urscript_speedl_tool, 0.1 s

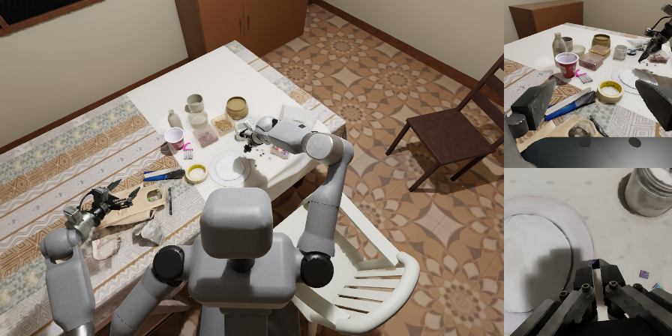R -49 1116 807, -34 90 26, 62 0 79, 11. L -483 902 500, 40 27 88, 91 -4 -40, 88. Camera 1168, -1 85 53, 100 1 0

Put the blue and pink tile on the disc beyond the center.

speedl(in_tool([0.074, -0.183, 0.065, -0.17, -0.01, 0.41]), a=5) # right
rq_move(242) # right
speedl(in_tool([0.000, 0.000, 0.000, 0.00, 0.00, 0.00]), a=5) # left
rq_move(0) # left
